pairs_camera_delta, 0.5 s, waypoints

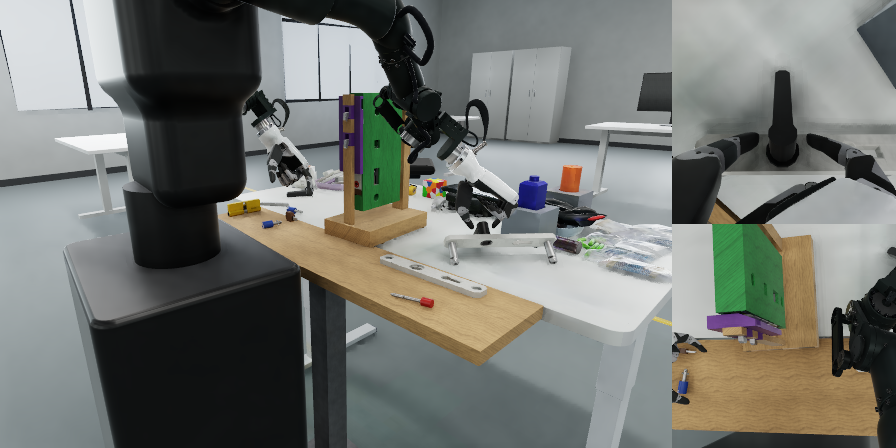R 314 3 919, 3 90 43, 100 -3 0, 39, tips -3 106 205, -4 165 212, -13 120 143, -34 125 145, -52 130 146. L -108 -94 1062, 11 85 -52, 77 26 58, 94, tips 10 77 206, 12 191 214, 20 120 144, 41 126 145, 59 131 145. Camera 348, -1 -95 -30

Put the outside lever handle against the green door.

R: position x=-1 y=+4 z=+0 rotation rx=-0.2 ry=-0.1 rz=+0.1 grip=+7 thumb thumb_x=+0 thumb_y=+1 thumb_z=+0 index index_x=+0 index_y=-1 index_z=+0 | L: position x=+0 y=+0 z=+0 rotation rx=+0.1 ry=+0.0 rz=+0.1 grip=+3 thumb thumb_x=+0 thumb_y=+1 thumb_z=+0 index index_x=+0 index_y=-1 index_z=+0 middle middle_x=+0 middle_y=+0 middle_z=+0
